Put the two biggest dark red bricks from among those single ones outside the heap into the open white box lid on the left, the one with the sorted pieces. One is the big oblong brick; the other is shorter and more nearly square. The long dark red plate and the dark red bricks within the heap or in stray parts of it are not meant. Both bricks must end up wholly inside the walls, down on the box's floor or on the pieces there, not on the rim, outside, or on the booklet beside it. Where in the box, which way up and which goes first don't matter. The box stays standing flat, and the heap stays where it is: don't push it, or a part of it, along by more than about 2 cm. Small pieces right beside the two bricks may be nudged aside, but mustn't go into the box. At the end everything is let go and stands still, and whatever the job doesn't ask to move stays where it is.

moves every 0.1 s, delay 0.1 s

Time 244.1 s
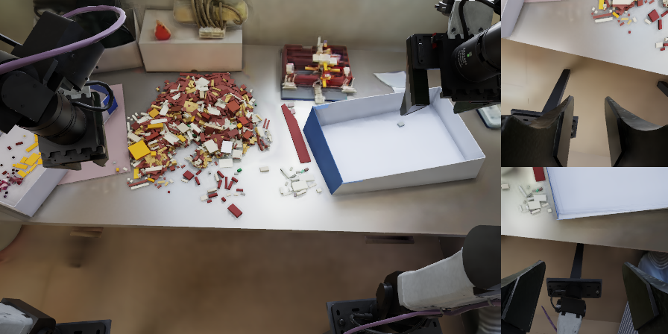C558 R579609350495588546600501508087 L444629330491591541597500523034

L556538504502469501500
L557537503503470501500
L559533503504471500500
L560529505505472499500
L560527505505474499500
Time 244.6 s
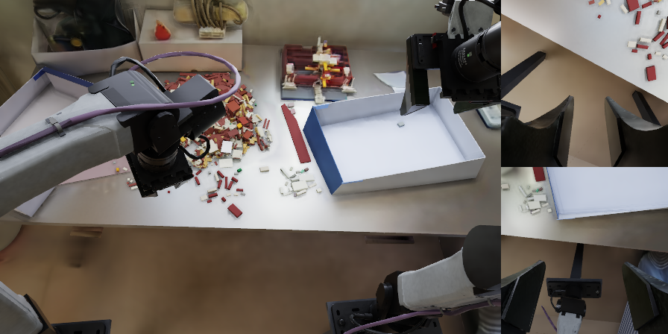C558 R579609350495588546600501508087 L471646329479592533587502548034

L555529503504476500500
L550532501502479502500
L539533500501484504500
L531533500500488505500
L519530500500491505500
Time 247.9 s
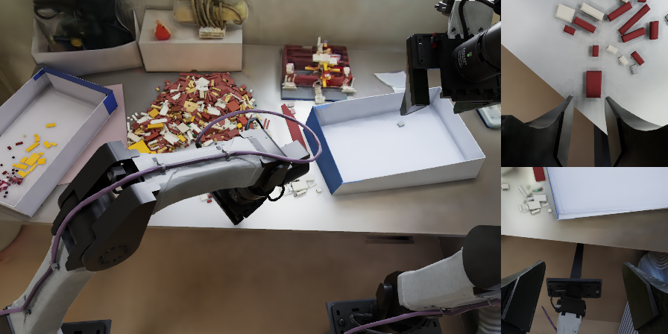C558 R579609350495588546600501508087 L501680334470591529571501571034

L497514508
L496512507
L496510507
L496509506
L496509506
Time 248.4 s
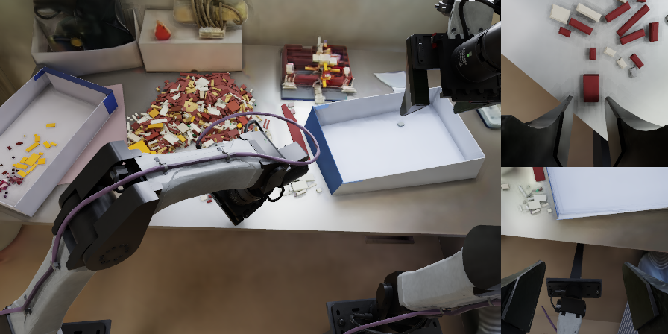C558 R579609350495588546600501508087 L501682334470591530571500571034

L496509506
L497507505
L499504503
L500503501
L500503501
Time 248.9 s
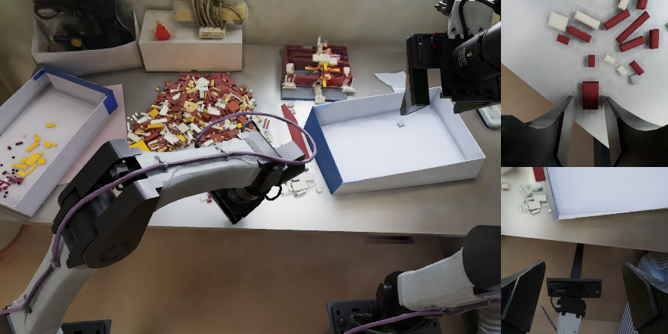C558 R579609350495588546600501508087 L500683335471591530571500570034

L500503501
L500503501
L500503501
L500503501
L500503501
L500503501
L500503501
L500503501
L500503501500498500467
L500503501500498500467
L498502499499499500483
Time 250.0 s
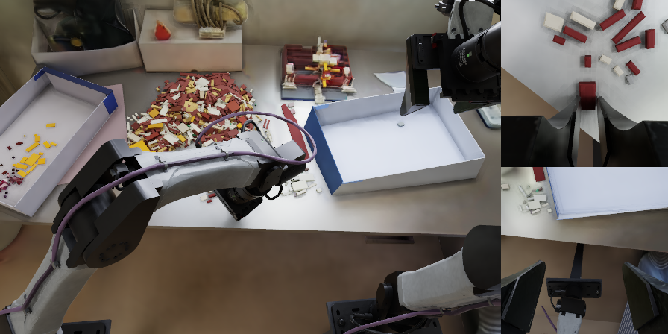C558 R579609350495588546600501508087 L501683336471591531572499570016

L498502498499499501486
L498502498499499501486
L498502498499499501486
L498502498
L498502498
L498502498
L498502498
L498502498
L498502498
L498502498
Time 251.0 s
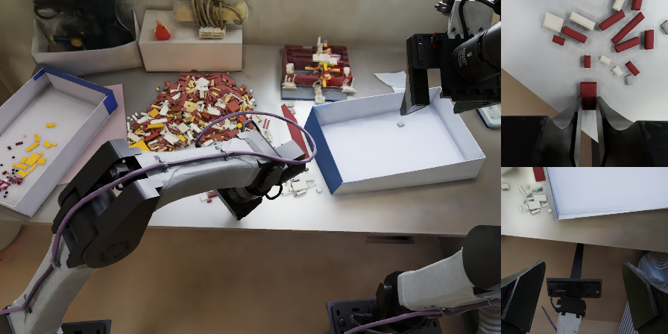C558 R579609350495588546600501508087 L501683336471591531571499570015

L498502498
L498502498
L498502498
L498502498
L498502498
L498502498
L497492498
L496482499
L489464501
L484446504500502500490
L471433513501509498490
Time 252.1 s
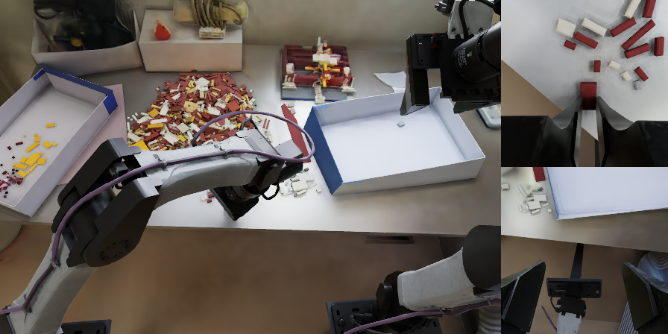C558 R579609350495588546600501508087 L497683336467590527570504572015

L460424520503515495490
L446426527505522493490
L438436530505526493490
L440452533506531493490
L446463537507534492490
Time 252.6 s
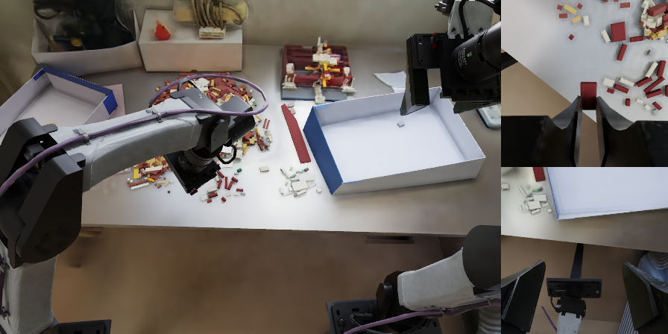C558 R579609350495588546600501508087 L473668343468591526577509563015

L453467537508536491490
L457464540509538490490
L459461542511539490490
L459460543512539491490
L457461542513539492490
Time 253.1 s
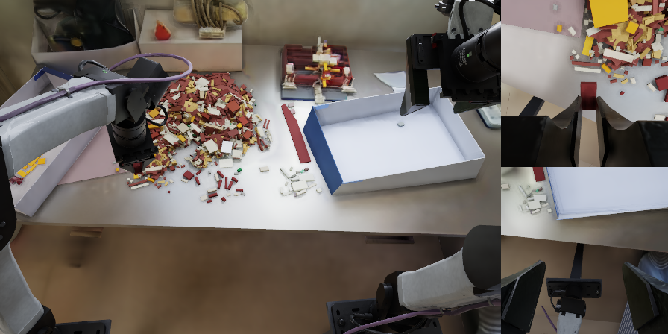C558 R579609350495588546600501508087 L445666353480594526593509537015

L456461542514540492490
L454459543515540492490
L452457547516540493490
L450454553517540494490
L447459553516540496490
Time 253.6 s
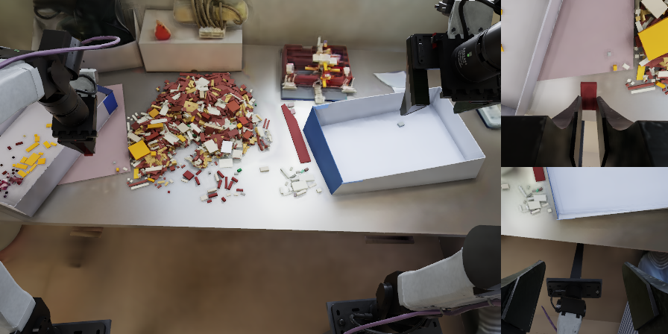C558 R579609350495588546600501508087 L419662363497595530600501505015

L446471547512538497490
L445478541510536497490
L456495538510530498490
L467510534511525498490
L488519527510520498490
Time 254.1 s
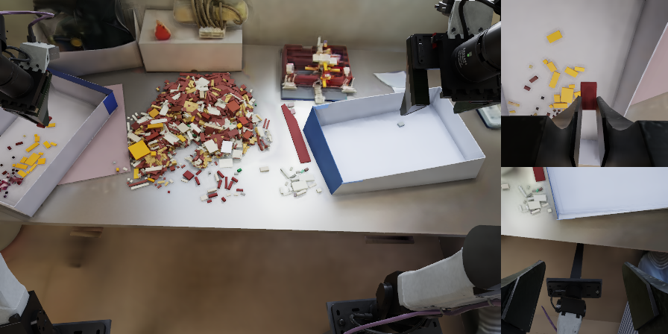C558 R579609350495588546600501508087 L392664378511594531597497476015

L500520529512515499490
L505510531515511500490
L506505531516509501490
L505500531516508501490
L505497531515507501490
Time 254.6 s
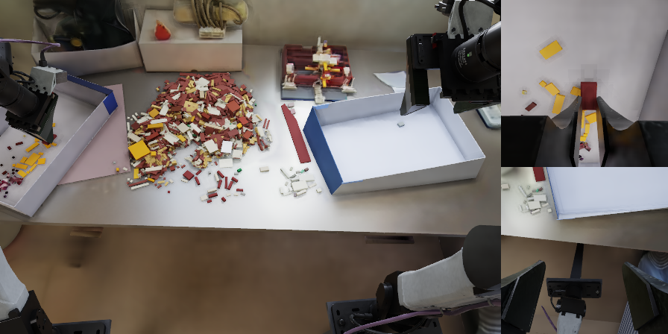C558 R579609350495588546600501508087 L389679378516595526594493467015

L506493529515506500490
L507490528514506500490
L507491527514506500490
L507492527514506500490
L507492527514506500490
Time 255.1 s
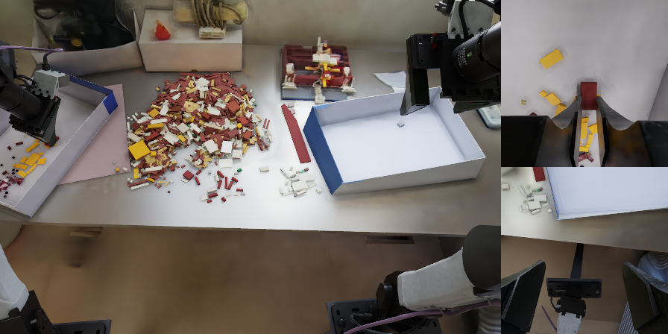C558 R579609350495588546600501508087 L389682379516595527594494467015

L507491527514506500490
L507491527514506500490
L507491527514506500490
L507491527514506500490
L507491527514506500490
L507491527513506500490
L507491527513506500490
L507491527514506500490
L507491527514506500490
L507491527513506500490
L507491527513506500490
L507491527513506500490
L500500500500500500490
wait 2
L501499503
L502498503501501500515
L502497503501501500515
L501495503501501500513
L500493505
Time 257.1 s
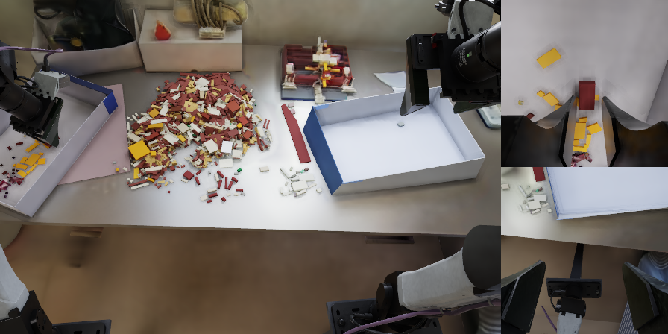C558 R579609350495588546600501508087 L389682378517595526594493467028

L500482504
L499471504
L499449502503502500500
L500428504506504501500
L513414502509506501500
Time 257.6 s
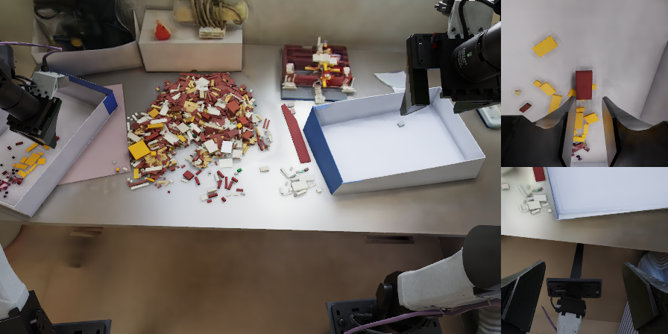C558 R579609350495588546600501508087 L389679376517596521594491468028

L529407497511509501500
L554420489512513501500
L572429489516515501500
L586449488517517500500
L587466490518515500500
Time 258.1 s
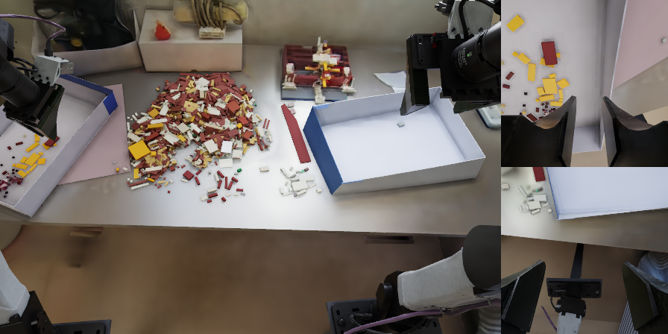C558 R579609350495588546600501508087 L402663368519597518591489460028

L581476497520513499500
L579477502521511498500
L579474506523510498500
L581473507524509497500
L579477507523508496500
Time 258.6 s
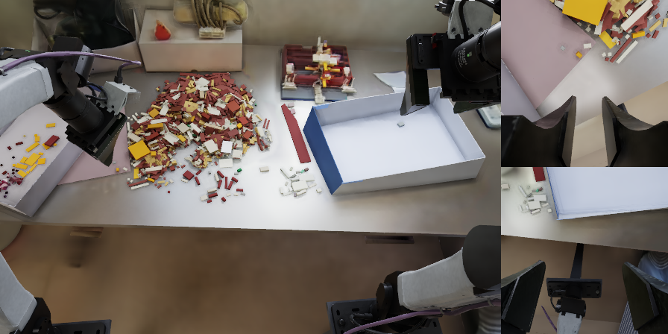C558 R579609350495588546600501508087 L434666355522596514582490443028

L577481508522506495500
L568487513521503495500
L562490516519500494500
L552492520518499493500
L545496522516498493500
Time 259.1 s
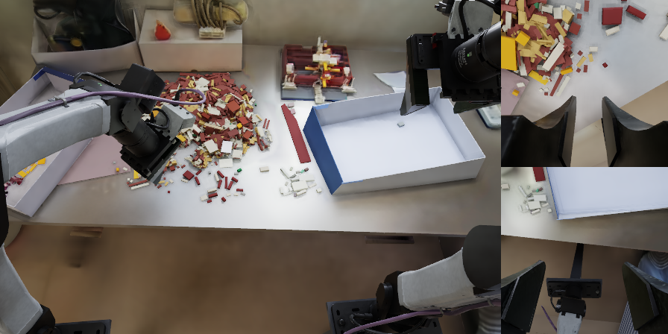C558 R579609350495588546600501508087 L458671350523596519576495435028

L536499521514499494500
L532498520513499494500
L526490520513500493500
L522483520513501493500
L519480519512502493500
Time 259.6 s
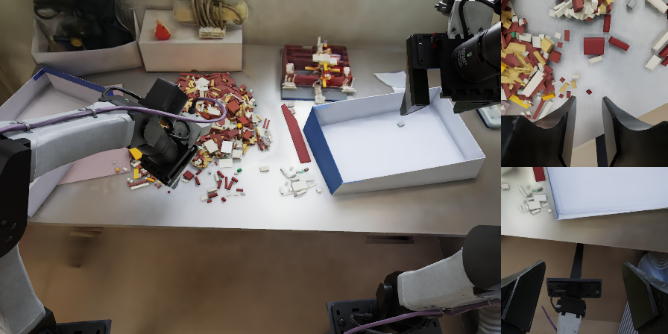C558 R579609350495588546600501508087 L465677351522595523578497438028

L518480517511502494500
L518480516511502494500
L518480516511502494500
L517480515511503494500
L513481513509502495500
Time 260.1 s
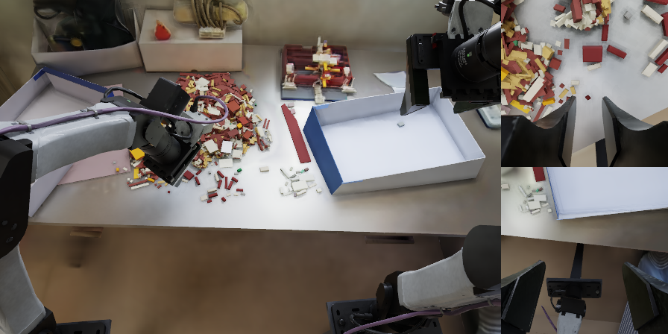C558 R579609350495588546600501508087 L467677352523594525578497437028

L508482510507501496500
L505484507505501497500
L504486505504501497500
L503491504503501498500
L502496502
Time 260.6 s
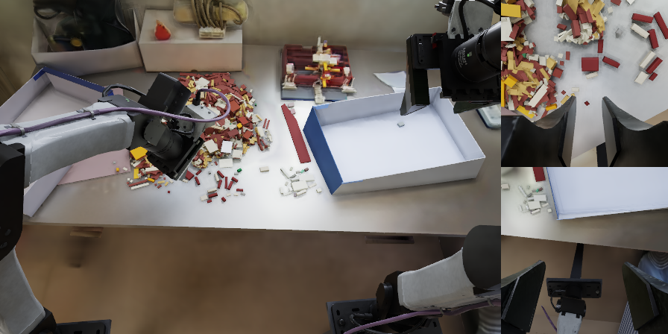C558 R579609350495588546600501508087 L469673355527591531577499437028

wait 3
L504505505
L507511510500500500500
L509516512
L508525511
L505531506496499502500
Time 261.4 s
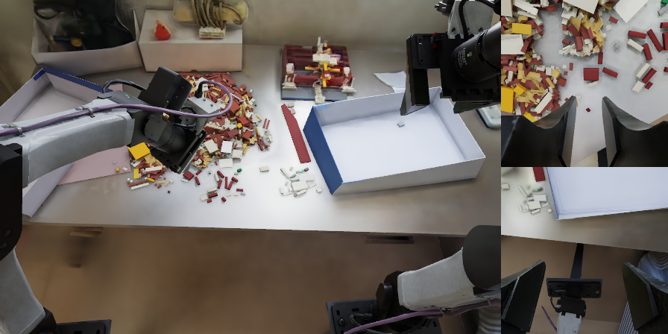C558 R579609350495588546600501508087 L472671358529589535577500436028

L502531503496499502500
L502526502496499502500
L502522502497499501500
L501523501497499502500
L500523500496499502500
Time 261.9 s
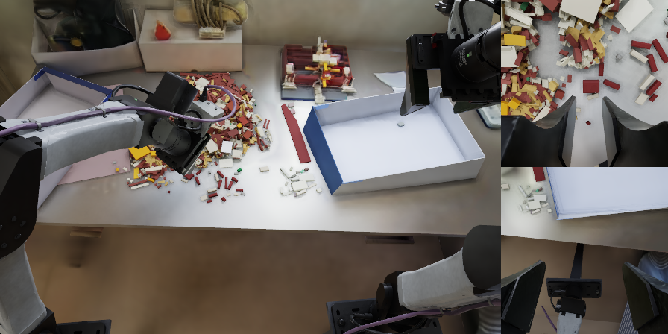C558 R579609350495588546600501508087 L473676360529589534577500436028

L500522499496498502500
L499520498496498502500
L499519498496498502500
L499518497496499502500
L499519497496499502500
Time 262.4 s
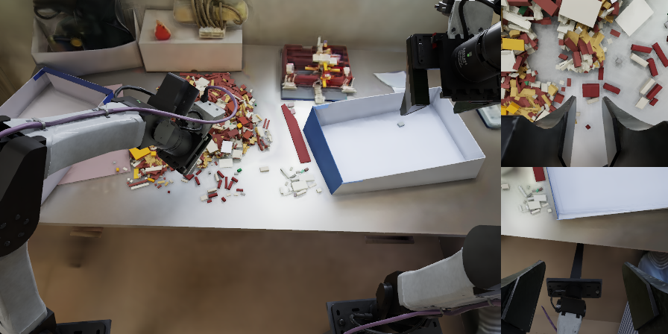C558 R579609350495588546600501508087 L473677360529589535577500436028

L498516497496499502500
L498510498
L499503499
hold
hold
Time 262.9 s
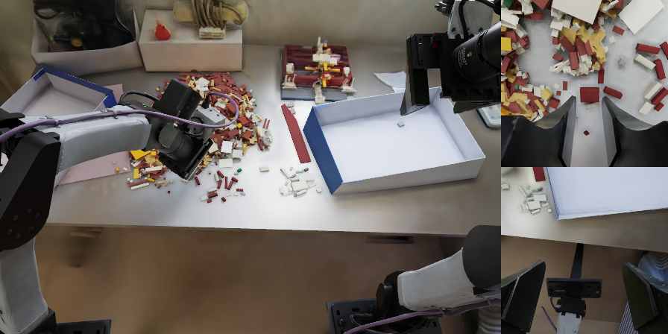C558 R579609350495588546600501508087 L473681359528591531577499437028

L498502500
L498504499
L498505499
L498507499
L497508498
L497509497
L496508496
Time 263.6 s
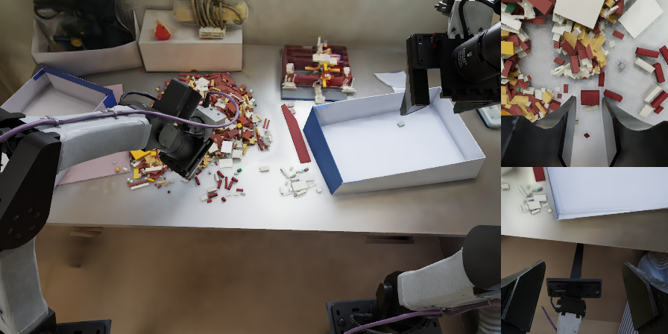C558 R579609350495588546600501508087 L474681360528590533577499437028

L496508495
L496507495
L496508495
L496508495
L496507495
L497505496
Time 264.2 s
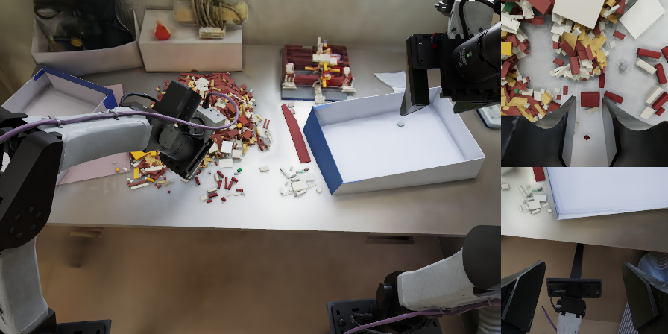C558 R579609350495588546600501508087 L474682360528590532577499437028

L498502498
hold
hold
hold
L499500500500500500472
L499500500500500500472
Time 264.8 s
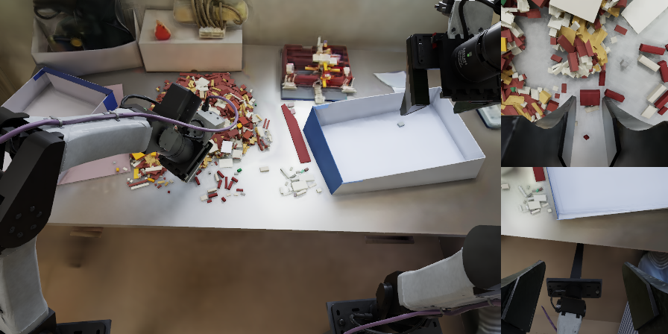C558 R579609350495588546600501508087 L473683359527591531577499437024

L500499500500500500482
L500499500500500500482
L500499500500500500482
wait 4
L498489500
L497478499
L491458500
L486438501
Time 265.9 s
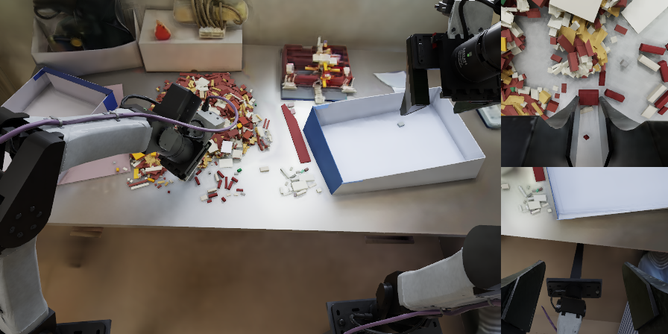C558 R579609350495588546600501508087 L473683359527591530577498437019

L468424511502498498490
L452417519504497497490
L434434522503496498490
L428453520500497499490
L427469517498499499490
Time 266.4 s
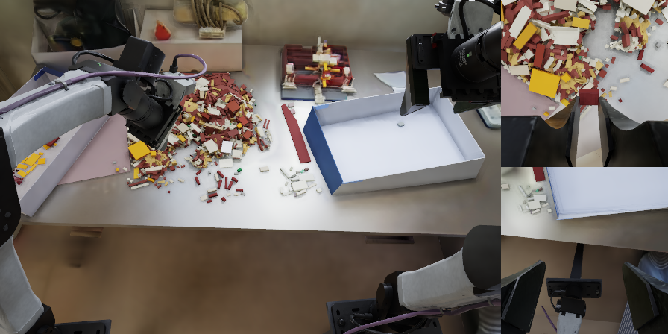C558 R579609350495588546600501508087 L456663367523590536583501444019

L430473519498500498490
L432478522499500498490
L433485523497501497490
L433490521496501497490
L433489522496501497490
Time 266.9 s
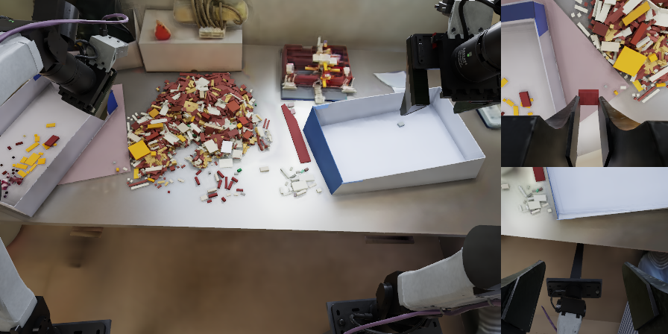C558 R579609350495588546600501508087 L424654380519590539588502452019

L434491521497503497490
L435494521497504496490
L448514515496505496490
L460532511495506495490
L483544502494506495490
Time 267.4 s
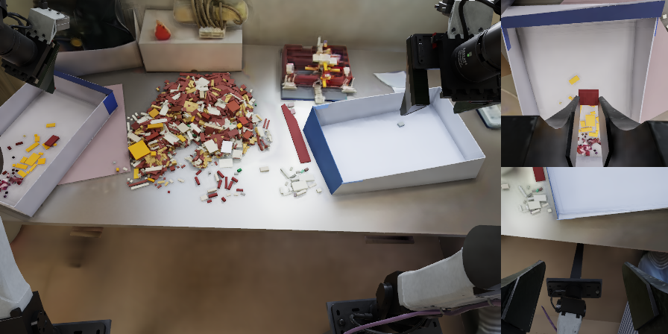C558 R579609350495588546600501508087 L393654394516590541590504456019

L497545502497506495490
L505536502500505496490
L505529507503504497490
L504519512505503498490
L504515513506503498490
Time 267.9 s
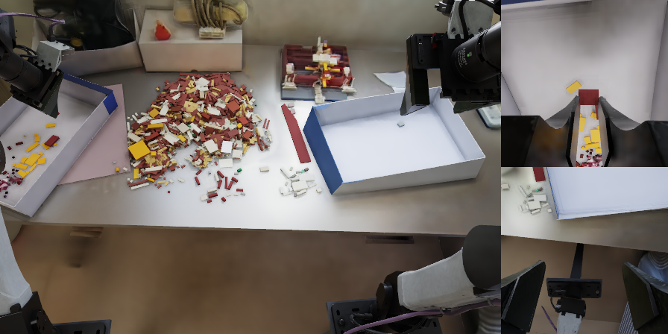C558 R579609350495588546600501508087 L390672392519593532589498454019

L505514511505503497490
L505515507503503497490
L506512506503503497490
L506512506502503497490
L507512504501503496490
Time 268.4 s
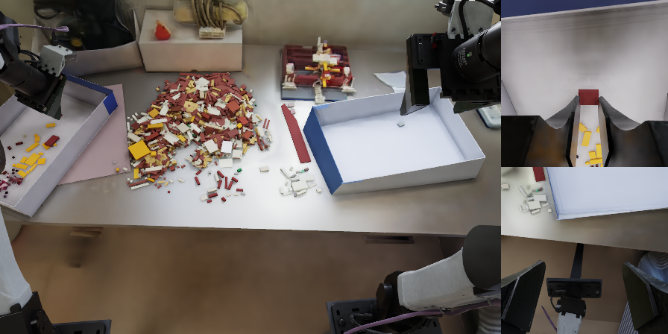C558 R579609350495588546600501508087 L389677395518592536589500454019

L506510504501503496490
L506509503501503496490
L507508502501503496490
L507507501500503496490
L508506501500503496490
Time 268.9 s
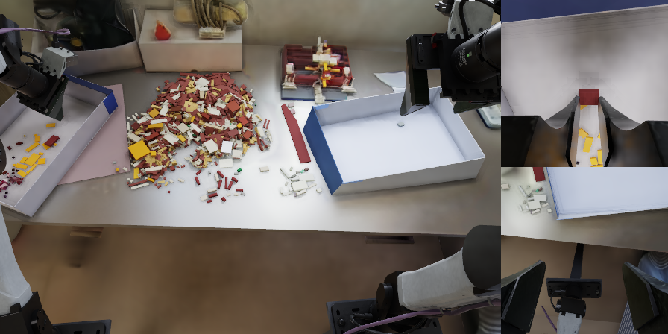C558 R579609350495588546600501508087 L389678395518591536588501453019

L507505501500502496490
L507505501500502496490
L506505501500502497490
L504503501
L502501501
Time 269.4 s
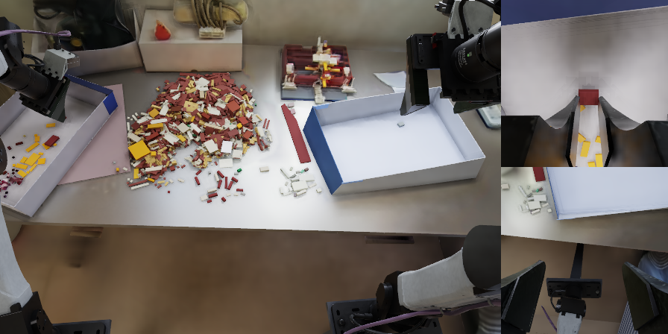C558 R579609350495588546600501508087 L391680395521591536588498452019

hold
hold
hold
hold
L499499501501500500520
L499500501501500500520
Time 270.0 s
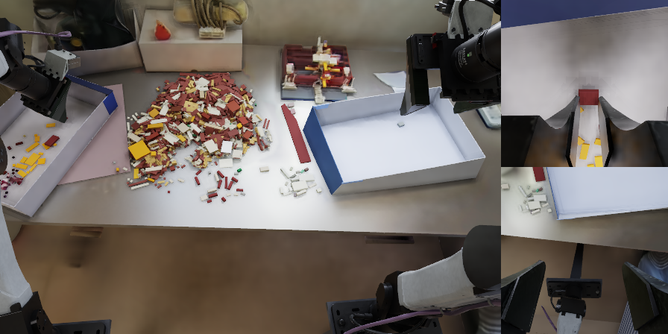C558 R579609350495588546600501508087 L391680395522591536588498452020

L500500500500500500518
L500499499
L499489496
L497478492
L495461487
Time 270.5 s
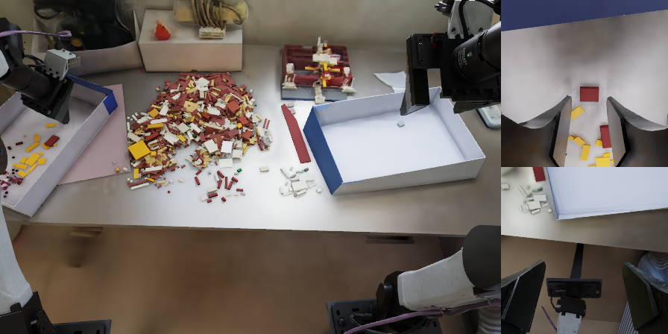C558 R579609350495588546600501508087 L391680396522591536587498451038

L492444484
L490433484
L488427482503499501500
L490431481503499501500
L493436482503499501500
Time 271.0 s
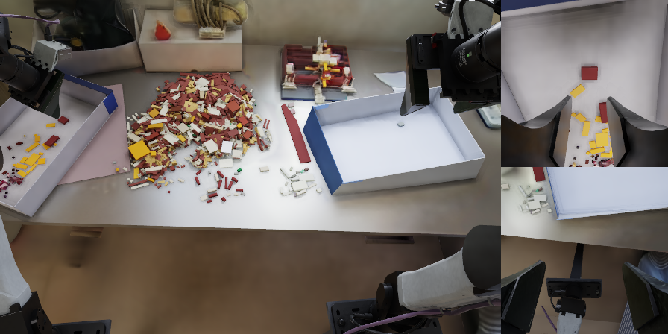C558 R579609350495588546600501508087 L389670393523591534587497451038

L496449485
L498461487
L498468489
L498469491
L497469493503499501500
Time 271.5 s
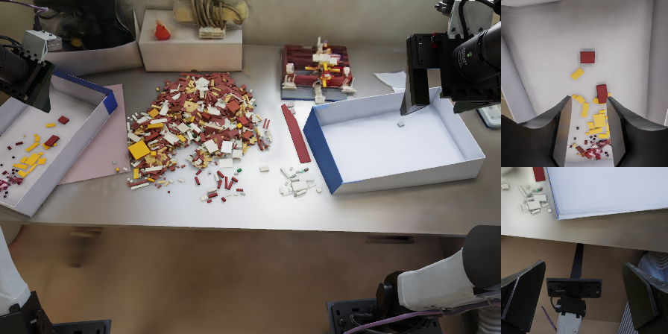C558 R579609350495588546600501508087 L388664390523591533587496451038

L497469494504499501500
L497470496504499501500
L497477498504500501500
L499488499
hold
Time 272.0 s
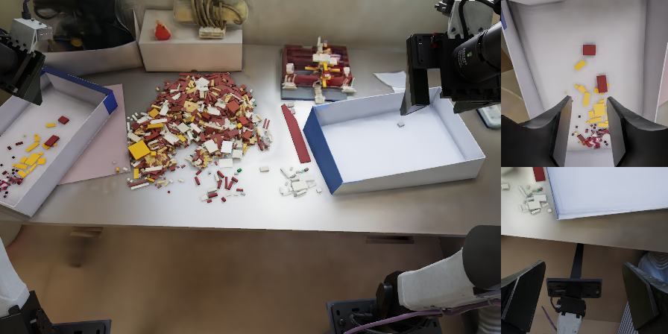C558 R579609350495588546600501508087 L387655389522590537587499451038

L501508499
L501509499
L501509500
L501508500
L501508500
L501508500
L501508500
L500508500
L500508500
L501507500
L501507499
L501507499
L500506500
L500504501
